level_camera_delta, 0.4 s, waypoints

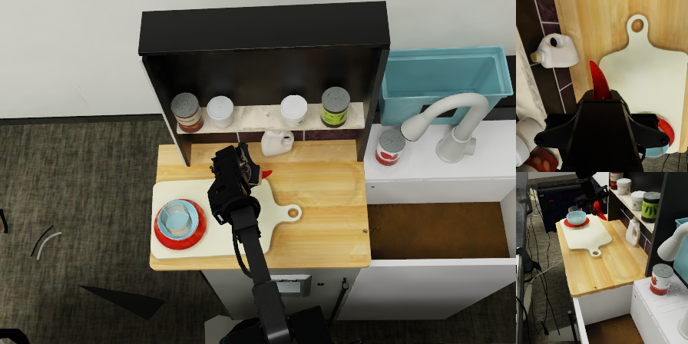R -80 828 341, 3 94 33, -12 33 -94, 21. Camera 937, -6 92 39, 100 7 0

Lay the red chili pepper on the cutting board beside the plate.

R485543485500483499479
